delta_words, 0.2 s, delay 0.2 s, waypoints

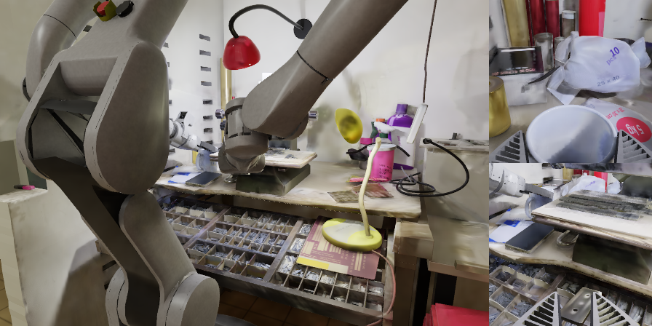R -15 193 814, -5 43 90, 100 0 6, 28. L -159 225 1307, 43 42 80, 88 0 -47, 83. Camera 320, 0 21 98, 100 1 0

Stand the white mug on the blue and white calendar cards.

R up 1 tipaway 0 close 9 L up 30 near 20 tipaway 0 close 41
